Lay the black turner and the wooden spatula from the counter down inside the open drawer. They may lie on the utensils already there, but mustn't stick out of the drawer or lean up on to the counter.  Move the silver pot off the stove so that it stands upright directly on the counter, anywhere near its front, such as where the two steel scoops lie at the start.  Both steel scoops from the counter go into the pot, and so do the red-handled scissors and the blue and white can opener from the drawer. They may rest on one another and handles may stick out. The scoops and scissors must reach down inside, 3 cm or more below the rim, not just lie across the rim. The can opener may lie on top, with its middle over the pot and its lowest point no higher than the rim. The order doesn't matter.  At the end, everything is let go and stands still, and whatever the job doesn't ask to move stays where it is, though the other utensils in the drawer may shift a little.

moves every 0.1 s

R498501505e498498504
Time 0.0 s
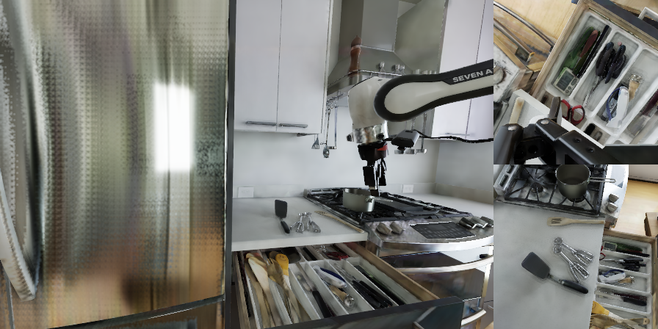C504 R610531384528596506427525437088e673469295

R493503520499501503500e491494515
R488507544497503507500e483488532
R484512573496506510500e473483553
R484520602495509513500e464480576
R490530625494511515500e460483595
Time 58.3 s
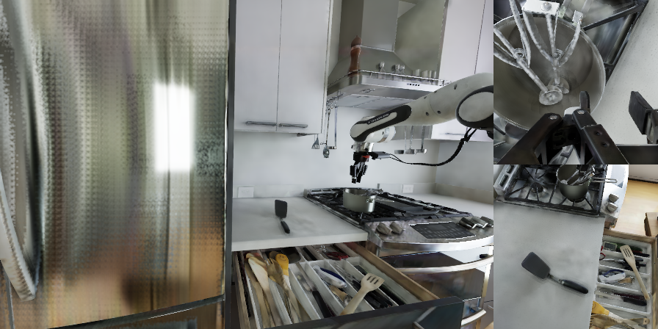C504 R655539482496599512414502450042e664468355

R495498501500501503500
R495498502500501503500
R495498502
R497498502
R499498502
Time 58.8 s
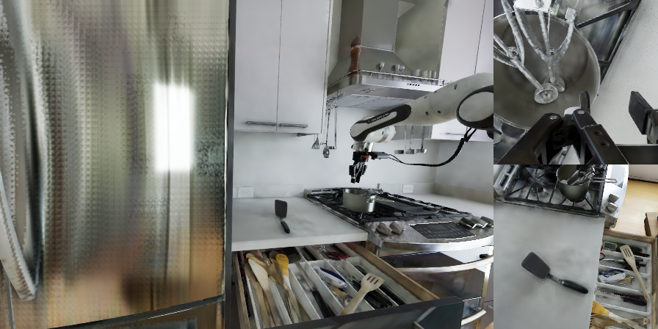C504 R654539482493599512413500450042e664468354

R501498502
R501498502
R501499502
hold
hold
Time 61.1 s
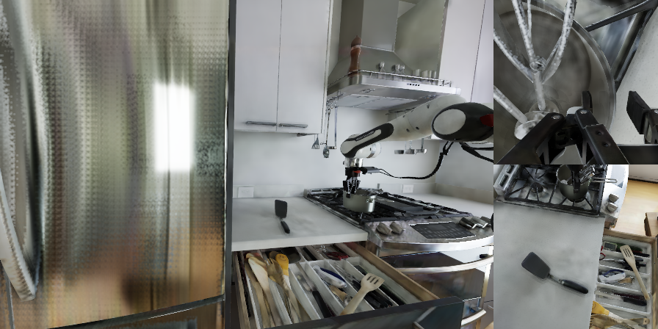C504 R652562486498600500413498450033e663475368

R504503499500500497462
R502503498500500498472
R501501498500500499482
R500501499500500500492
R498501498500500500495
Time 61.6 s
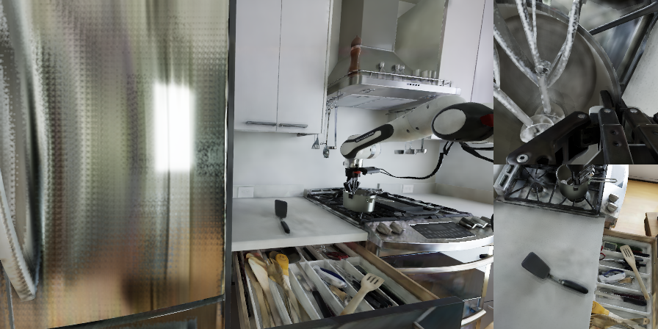C504 R653563486500600500413500451005e663475368

R499501498500500501495
R499493498500500499500
R499485498501500498496
R499477498502500496496
R499470498503500495496
R498467498503500495497
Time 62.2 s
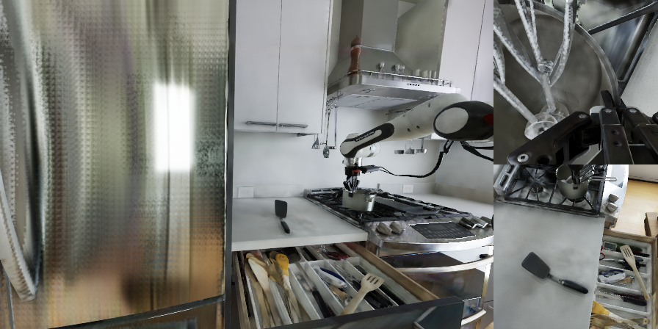C504 R652560487503600502413504450004e662474367

R500464498503500495497
R503466498502501496497
R506470498502501496497
R506474499501501497497
R506477500
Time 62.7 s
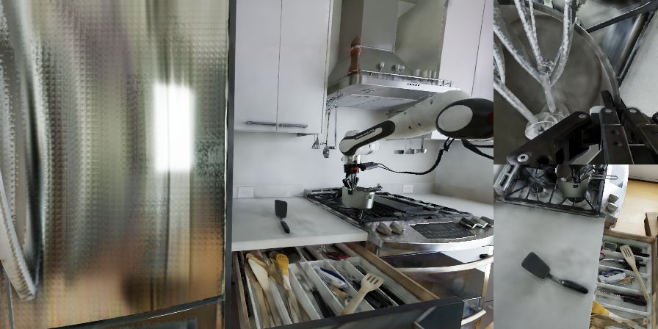C504 R651557486505600503413506450004e662473365

R505479500
R505479501
R504480501
R503485502
R502492502
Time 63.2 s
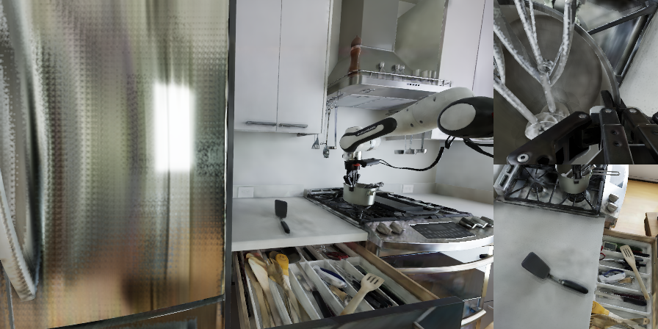C504 R652551486507600504413508451004e662473364

R501499502
R500503501
R500504501
R500504502
R501504502
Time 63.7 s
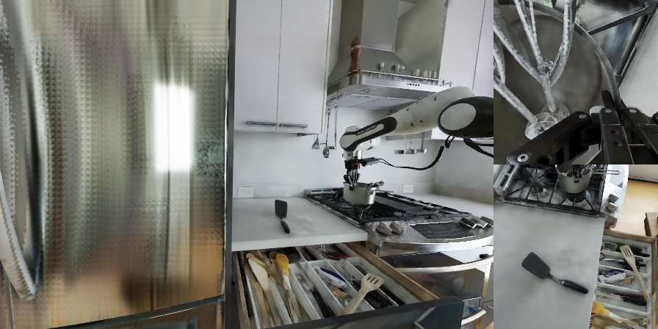C504 R652551486508600504413509451004e662473364

R501503502
R500502502
hold
R499499502
R499499502
R500499502
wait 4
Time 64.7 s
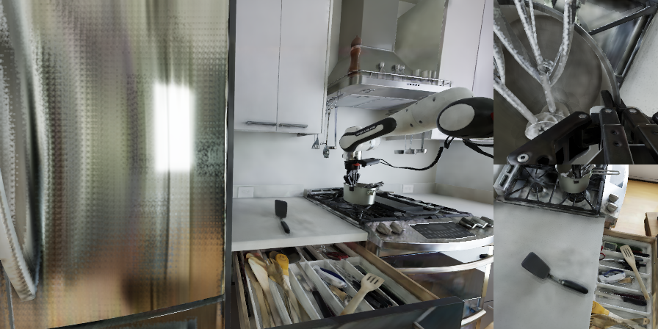C504 R653552486508600504413508451004e661473365

R496500502e499500500
R487501503501503500497e497502503
R473502504500507501497e493505507
R457504505500511501497e488508512
R441505506499515501497e484512517
R429506504499518500497e479515520
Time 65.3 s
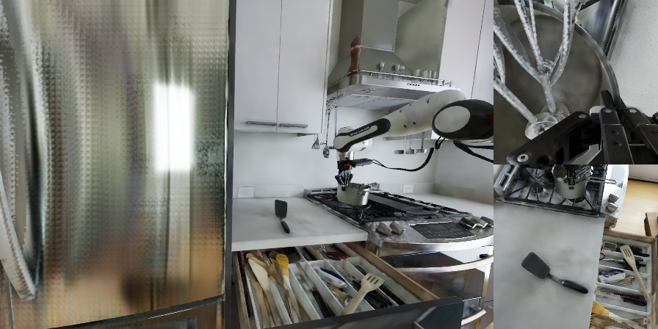C504 R640552488507600505408508461004e658475367

R422507501498521500497e475518523
R418508497497523499497e472520523
R418508493497524499497e469522522
R421509491497524498497e468523521
R426509488498523497497e468523518
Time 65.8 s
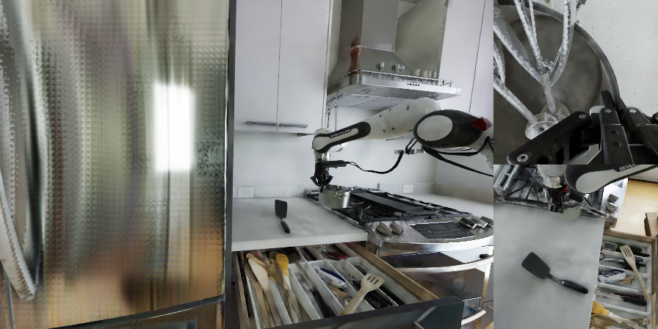C504 R610555486507600503401507485004e649480373

R434508486498521497497e470523516
R445507485498519497497e473520513
R459506487497515497497e478518510
R476504490497511497497e485514508
R492502494497507497497e492509506
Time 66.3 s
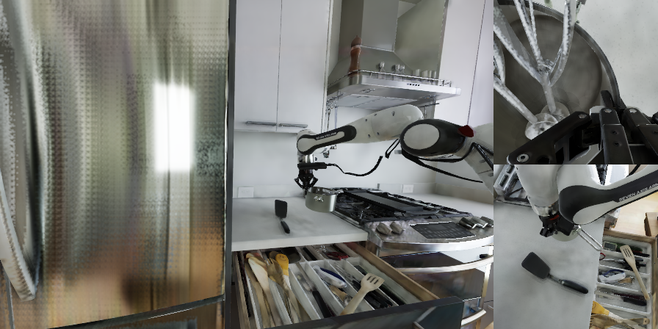C504 R585558482509600502401508507004e639486376

R502501496497504498497
R507500496497502498497
R507500495497501498497
R506501493496501498497
R505501492496501498497
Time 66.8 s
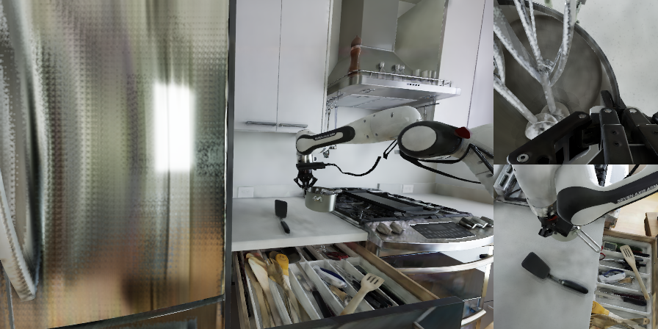C504 R586558482510600501401510509004e638487377

R504501494497501499497
R502501496
R501501498
hold
hold
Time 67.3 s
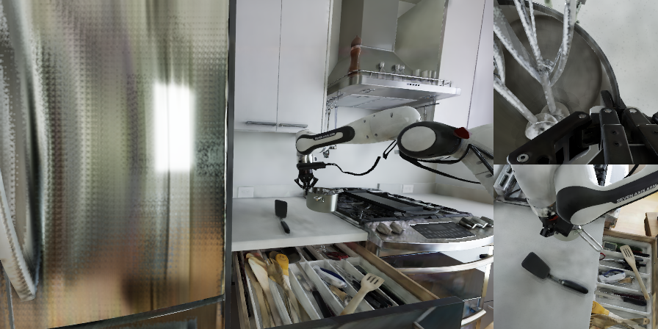C504 R587558481511599499401511509004e638488377

R499510499500500502497
R499520499500500504497
R498528499500500505497
R497532498500500505497
R496530496500499505497
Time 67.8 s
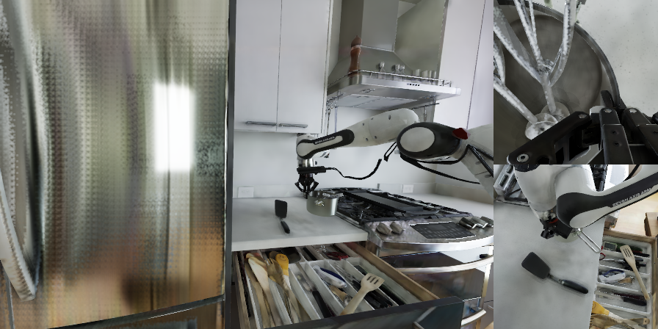C504 R588565482510599499401510510004e639488378

R495523495500499505497
R494517494500499505497
R495513494500499505497
R495511495500499505497
R496511495500500505497
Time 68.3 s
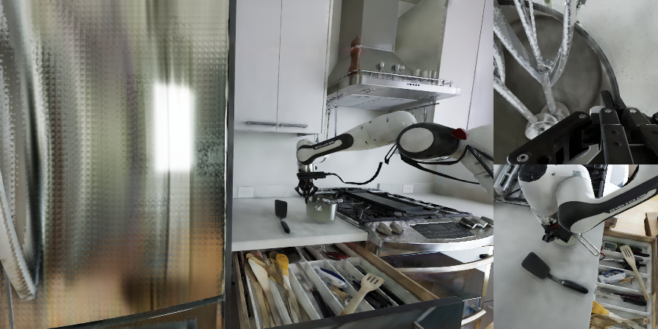C504 R588571482509600499401509510004e639488378

R496511495500499504497
R496511495500499504497
R495510495500499504497
R495508495500499504497
R495506495501499504497
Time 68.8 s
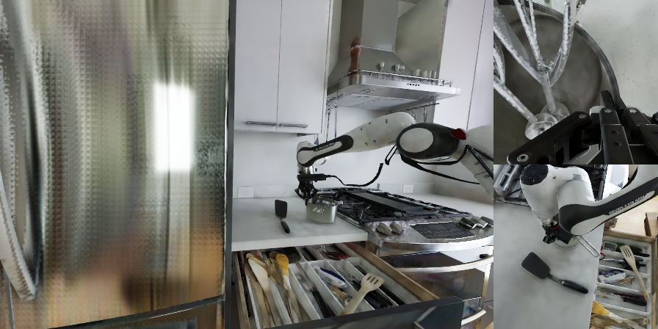C504 R588573482509600499401509510004e639488378

R495505495501499504532
R495505495500499504532
R496505495500500504529
R496507494500500504519
R497510493499500503510
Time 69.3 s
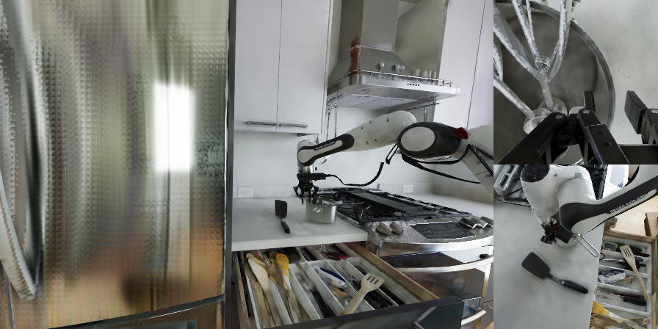C504 R586572482507600501401507510035e639488378

R499511492
R501509494
R501505496
R501501498
hold
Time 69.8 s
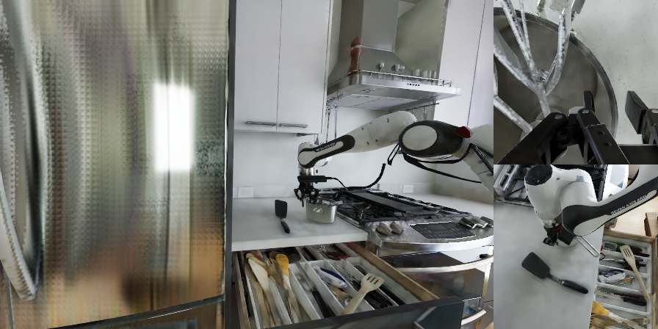C504 R587575480505600499401506510035e640487377

R500498500
hold
hold
hold
hold
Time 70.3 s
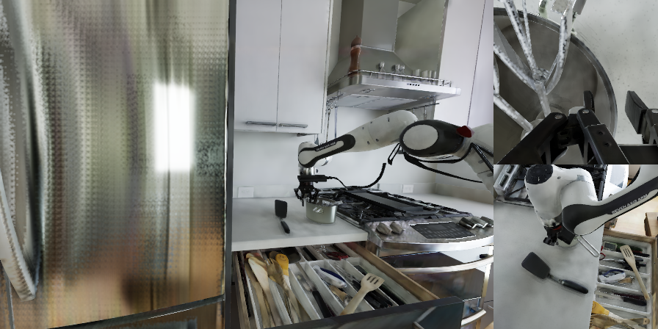C504 R587574480505600500401505510035e640486376

hold
R500486501500500501500
R500472501501500502500
R500450501502500503500
R500432500503500503500
R507429485503496503500
R513434472504493503500
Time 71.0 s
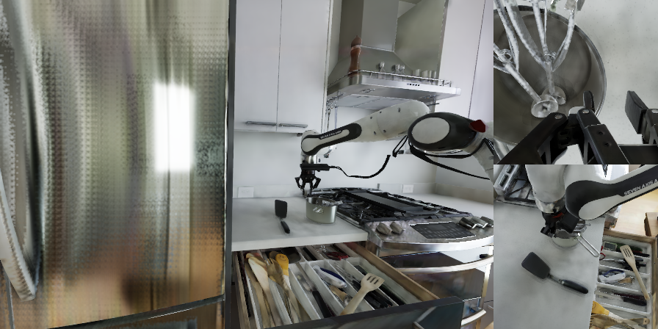C504 R587556480501600504400500508035e643481371

R520457460504491502500
R526479452504490501500
R528495448505489501500
R522503460504492501500
R523505459504492501500
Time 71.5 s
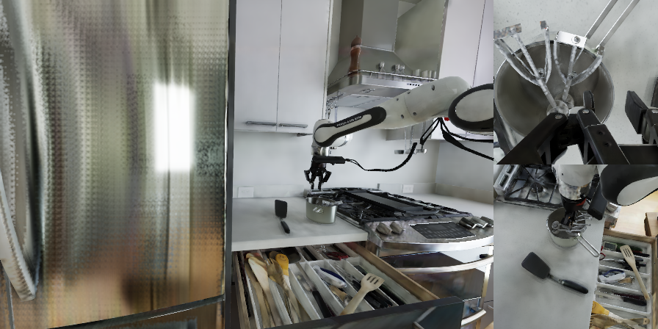C504 R593547468498600509400498496035e650470356

R523504459505492501500
R525503456505490501500
R520501464505493501500
R520499463505492501500
R521499462506491502500
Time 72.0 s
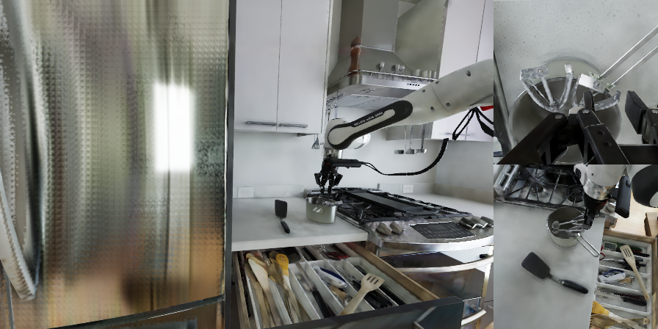C504 R600548453496599513401498485035e657464339

R523500458506490502500
R520499467505493502500
R521503467506493502500
R521507467507492503500
R523513464508491503500
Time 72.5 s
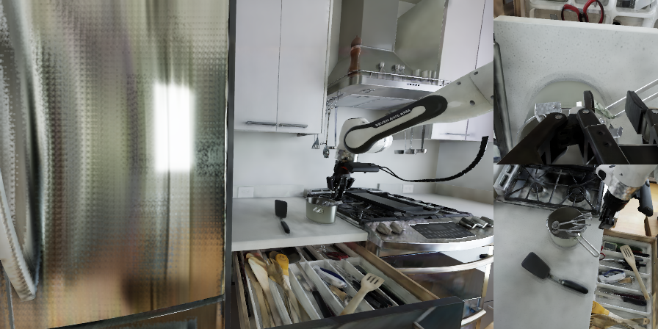C504 R607551440493598518403498474035e663463323

R518509472506494503500
R514516475506495503500
R511523478507496504500
R510532478508496505500
R506525484506497504500
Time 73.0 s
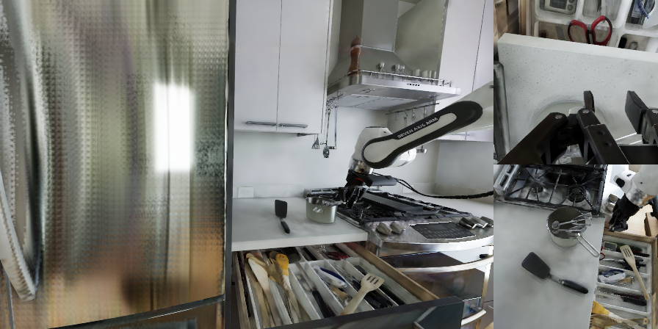C504 R613560431490596525405498469035e668464312

R504527488506498505500
R500529493507499505500
R499536496507499505500
R498529497505499504500
R497531499505500504500
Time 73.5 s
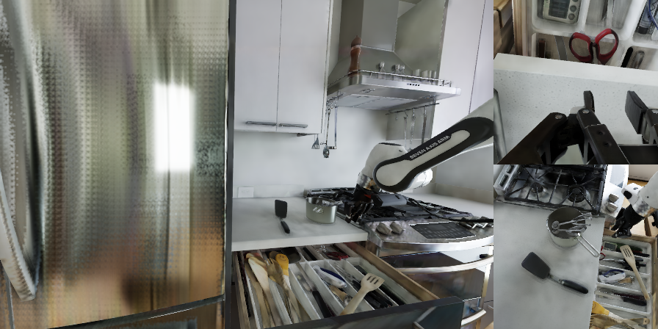C504 R616573427486594532405497468035e669464310

R495534502505501505500
R495541503505501505500
R494533503503501504500
R493534503503501504500
R492531505504501504500
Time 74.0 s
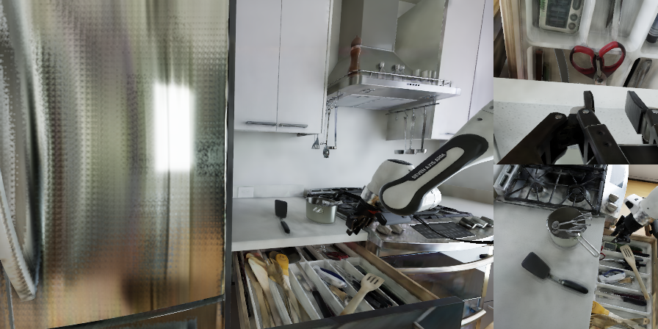C504 R617586426483591537405495469035e666463317

R492531505504501504500
R493530504503501504500
R492525505502501504500
R492521506502501503500
R492517507502501503500
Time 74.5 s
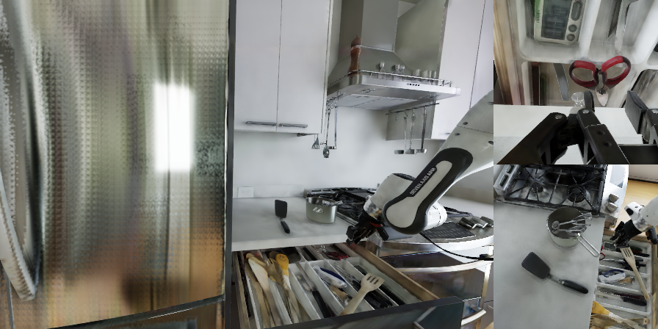C504 R617596425480589541405493470035e663463327

R493514507
R493512506
R493511506
R493510506502500502500
R493510507
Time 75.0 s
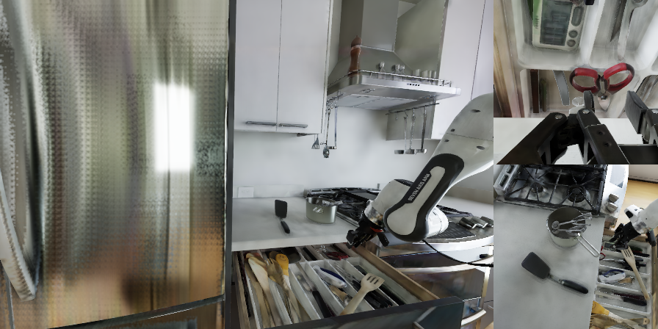C504 R617600425479588543405492470035e661463333

R493508506
R492506506
R492503506
R492501507
R492501507
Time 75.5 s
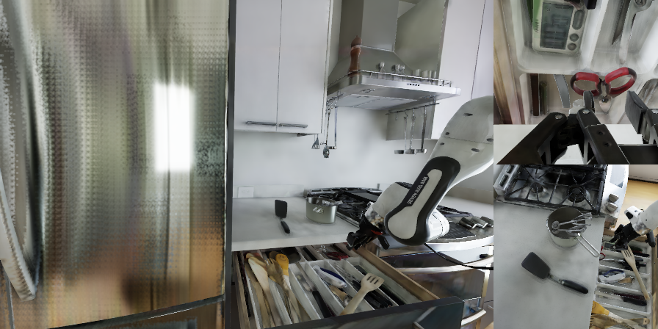C504 R617601425479588543405492470035e660464336

R492500507
R492501506
R493501506
R495501505
R498501503
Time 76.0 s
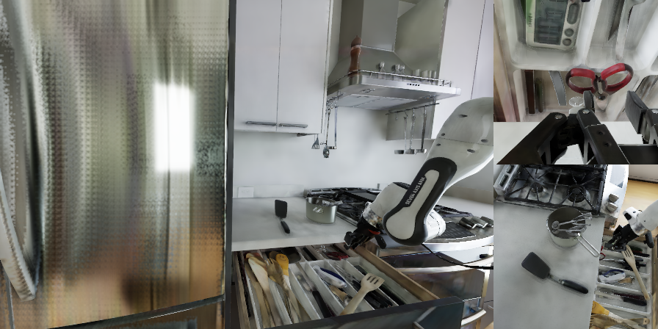C504 R615602426478587543405492469035e659464337

hold
hold
hold
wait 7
R496509507
R492519515502500501500
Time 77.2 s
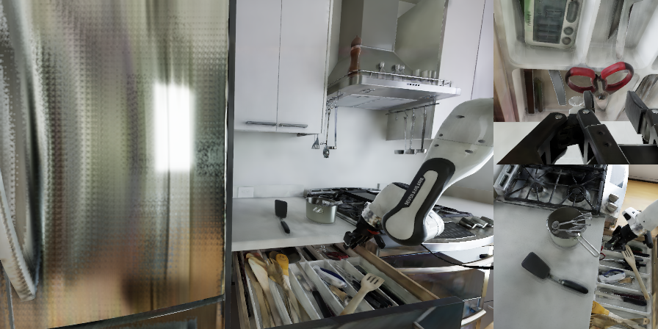C504 R615602427478587544405491470035e658464340

R489530522
R488538526501501501500
R488539527
R490533523
R493528521
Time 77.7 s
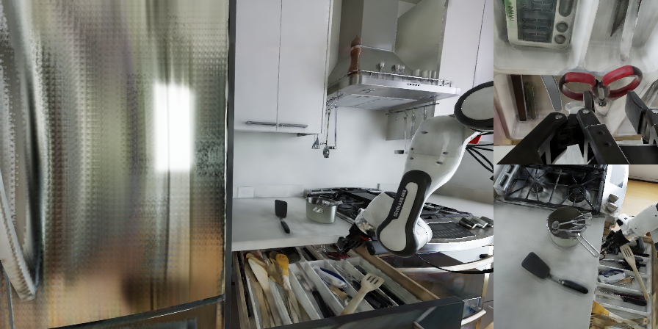C504 R611611433477586545405490470035e650469353

R494523518
R495519516501500500500
R497516513
R497515511
R498514510
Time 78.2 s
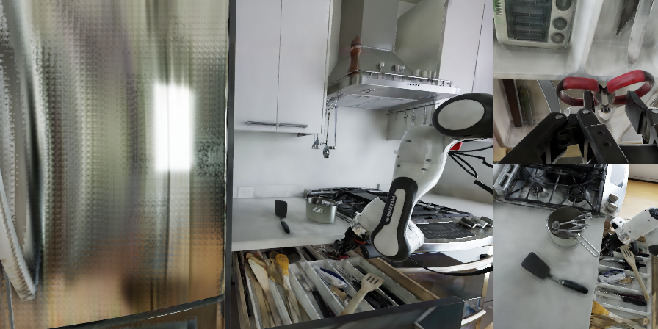C504 R609616437477586546405490470035e646474361

R498514509
R498514509
R498512508
R499509507
R499507505
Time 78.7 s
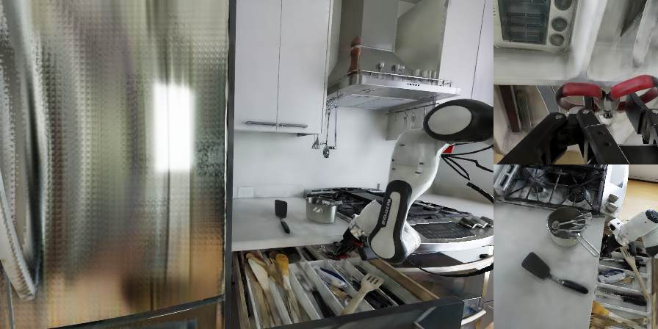C504 R609619438477586546405491470035e644476364

R500505504
R500504504
R500504503
R500504503
R501503502500501500465
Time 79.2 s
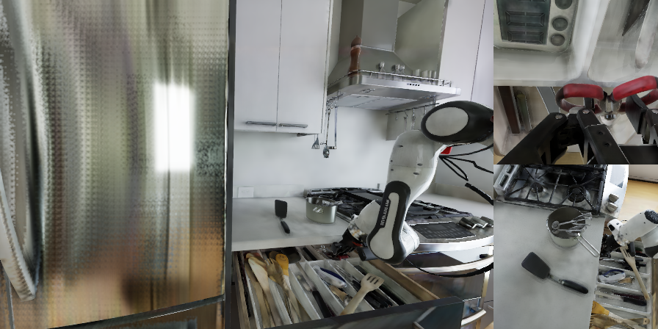C504 R608620439477586546405491470035e643476364

R500503502500500500465
R500501501500500500469
R501501500500501500475
R503502500499501500477
R503502500499501500478
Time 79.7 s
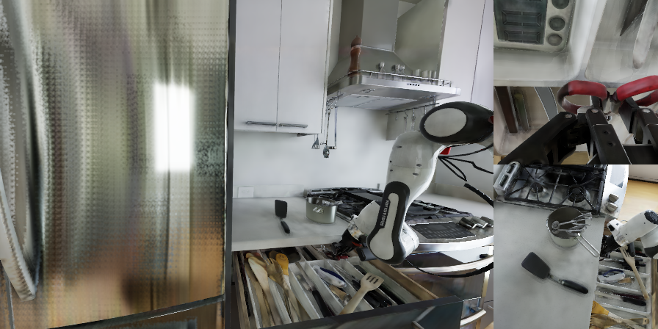C504 R608620439476585546405490469023e643477365

R503502500499501500478
R503502500499501500478
R503502500
R503502500
R503502500
R503502500
R503502500
R503502500
R503502500
R503502500
R503502500
R503502500
R503502500
R505495495
R508487490
R512478482499500499490
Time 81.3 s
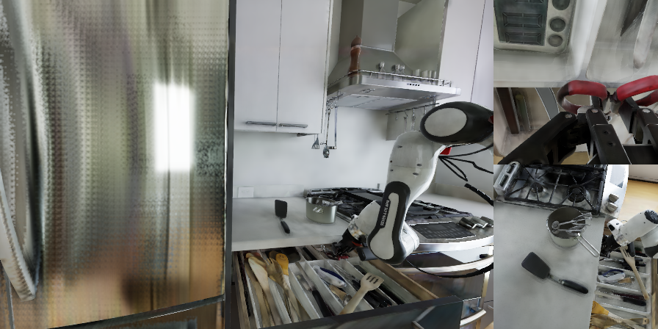C504 R609620439476585546405490470023e644476364

R515468474498500498490
R519456458494499496490
R523446446491498494490
R526438436488497492490
R518447446491496495490
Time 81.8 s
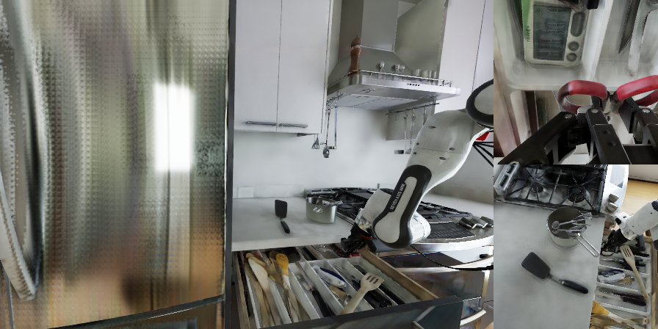C504 R615610428482591537404492474023e654467346

R521446444490495494490
R527447443488495493490
R529443440485495491490
R522429450488496493490
R516420460492497496490
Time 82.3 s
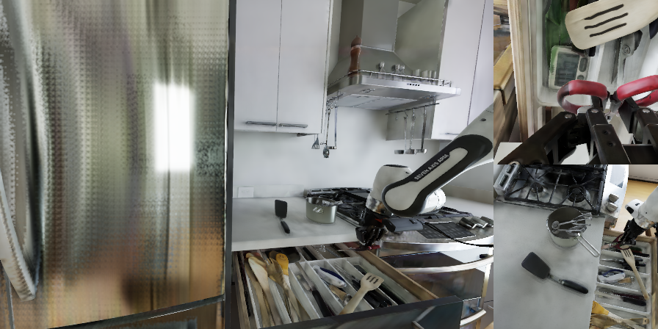C504 R623592412491598518403496474023e668464312

R508414473497498498490
R504414482499499499490
R501415489501501499490
R499416494502503500490e518520461
R497417497503505499490e512516471
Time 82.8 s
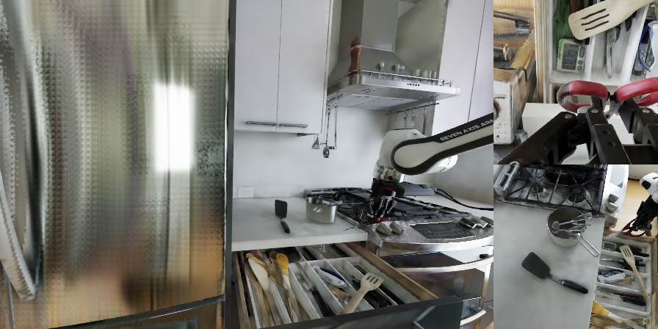C504 R625562408492598517403496478022e676471290

R495419499504507498490
R492423507504510498490
R489426515505512498490
R485444525503511498490
R481461533501509498490
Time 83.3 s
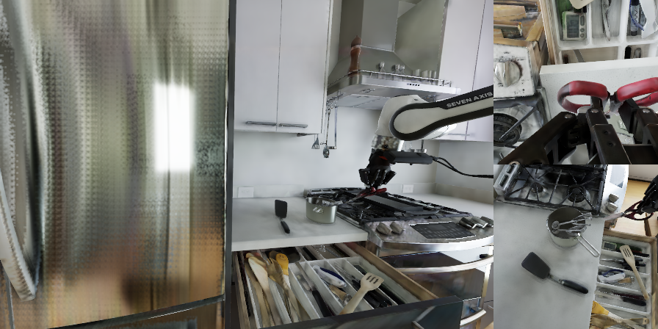C504 R624537413496597524400498491022e675473287

R479475538500508498490
R482487529498505498490
R481493531498504498490
R479495534498504498490
R476495539499504499490
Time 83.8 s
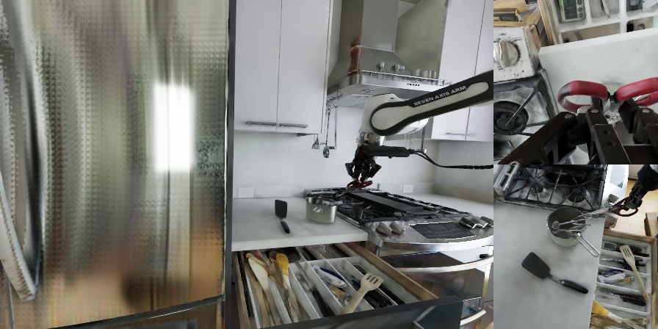C504 R619532427500597524400500502022e667466301

R479494531
R478495534500502500490
R477496537501503500490
R474495542501504500490
R477496532
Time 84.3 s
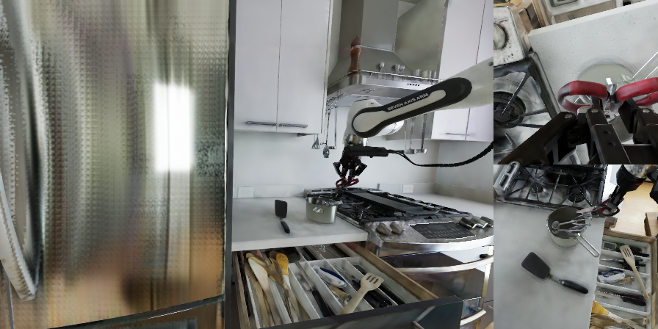C504 R614533441502597523400500509022e662463315

R476496533501502500490
R477495531501502500490
R477494530501502500490
R478494527501502500490
R480494522
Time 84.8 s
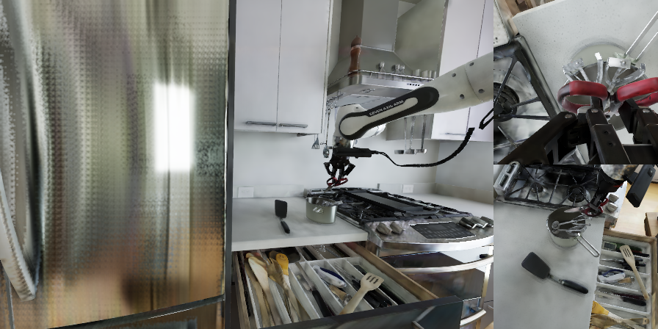C504 R610534453503597523401500514022e659463328

R482493517
R483492512501500499490
R485492509
R485492506
R486492504500499500490
